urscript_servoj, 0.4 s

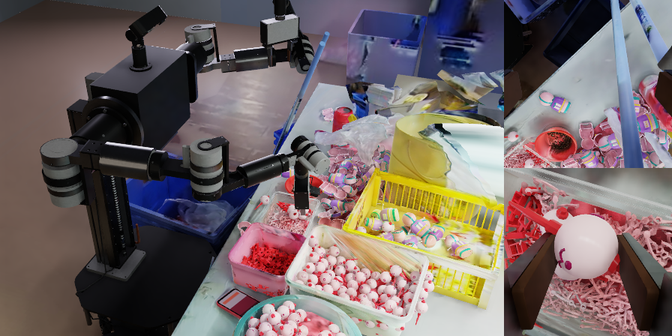R joints -2 98 -1 -45 97 77 37, 560 -17 97, 1 25 -97, 27 -93 -24, 31. L joints -5 63 -68 -110 -138 150 108, 306 495 360, 2 1 -100, 66 75 2, 74. Camera 921 -1469 1271, -29 77 -56, 94 35 0
servoj([-0.0269, 1.7149, -0.0091, -0.7903, 1.7004, 1.3451, 0.6496]) # right
rq_move(148) # right
servoj([-0.0917, 1.1078, -1.1803, -1.9174, -2.4044, 2.6151, 1.8789]) # left
rq_move(0) # left

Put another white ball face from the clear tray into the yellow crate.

servoj([0.0202, 1.7044, 0.1141, -0.7234, 1.4486, 1.1977, 0.6715]) # right
rq_move(190) # right
